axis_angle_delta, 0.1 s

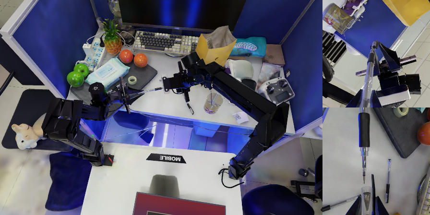R 326 -10 186, 33 47 -82, 82 29 49, 14. L 274 135 177, 33 -94 0, 62 21 76, 8. Camera -176 14 894, 47 3 -88, 9 -100 1

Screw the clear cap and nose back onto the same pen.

right position: -0.3 0.9 -0.3; rotation: -0.59 0.76 0.27 0.4; gripper: 0.0
left position: 0.0 0.0 0.0; gripper: 0.0
